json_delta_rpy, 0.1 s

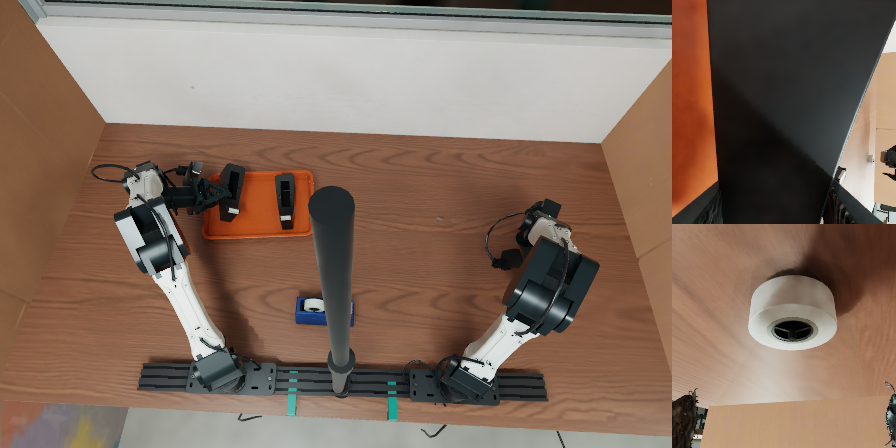R 258 -501 76, -20 -51 -84, 94 -35 -1, 85. L 464 345 88, 36 -80 -48, -1 -52 85, 41. Camera -107 17 1025, 47 1 -88, 4 -100 1

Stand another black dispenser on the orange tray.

{"right": {"position": {"x": -1.1, "y": -0.4, "z": -0.1}, "rotation": {"roll": -0.1, "pitch": 0.2, "yaw": 0.0}}, "left": {"position": {"x": 1.0, "y": 0.4, "z": -8.2}, "rotation": {"roll": 0.5, "pitch": -0.9, "yaw": 0.3}, "grip": 0.00}}
